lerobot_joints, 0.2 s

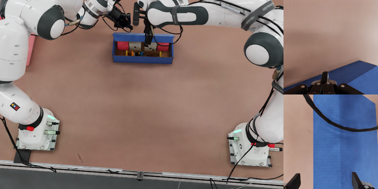R joints 37 29 13 -95 9 127 -48, 425 20 185, -12 19 -97, 99 5 -11, 89. L joints -34 39 7 -101 -71 136 23, 584 111 78, -1 -67 -74, 7 -74 67, 0. Camera -302 3 1166, 39 1 -92, 7 -100 2
{"right_j1.pos": 37.0, "right_j2.pos": 28.7, "right_j3.pos": 12.8, "right_j4.pos": -95.3, "right_j5.pos": 8.9, "right_j6.pos": 126.5, "right_j7.pos": -48.4, "right_grip.pos": 100, "left_j1.pos": -34.3, "left_j2.pos": 39.1, "left_j3.pos": 7.2, "left_j4.pos": -101.0, "left_j5.pos": -70.6, "left_j6.pos": 136.0, "left_j7.pos": 23.4, "left_grip.pos": 0}

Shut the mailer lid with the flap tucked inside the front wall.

{"right_j1.pos": 37.1, "right_j2.pos": 29.6, "right_j3.pos": 12.8, "right_j4.pos": -94.3, "right_j5.pos": 8.7, "right_j6.pos": 126.3, "right_j7.pos": -48.4, "right_grip.pos": 100, "left_j1.pos": -34.4, "left_j2.pos": 38.6, "left_j3.pos": 7.3, "left_j4.pos": -101.6, "left_j5.pos": -70.3, "left_j6.pos": 136.1, "left_j7.pos": 23.3, "left_grip.pos": 0}
